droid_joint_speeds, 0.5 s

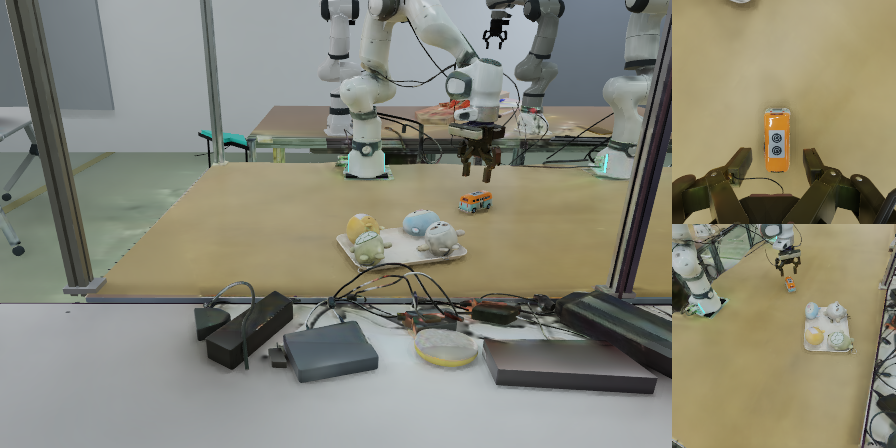R joints 41 11 -3 -129 0 139 93, 421 331 106, -1 -1 -100, -81 -59 1, 65. Camera 1964 -117 550, -93 0 -36, 0 100 0

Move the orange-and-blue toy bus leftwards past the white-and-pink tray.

[0.00, 0.00, 0.00, 0.00, 0.00, 0.00, 0.00, 0.00]
